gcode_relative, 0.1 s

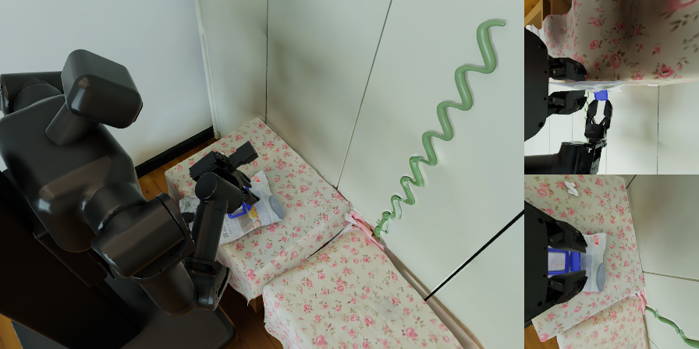R 390 -33 85, 51 -16 -84, -29 -96 1, 42. L 199 39 12, 93 -36 0, 0 0 100, 19. Camera -26 -575 1174, 37 43 -82, 76 -65 0

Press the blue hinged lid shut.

T1 G91 G1 X-12.0 Y3.5 Z-1.2 A0.0 B0.0 C0.0 S41.7
T2 G91 G1 X0.0 Y0.0 Z0.0 A0.0 B0.0 C0.0 S0.0
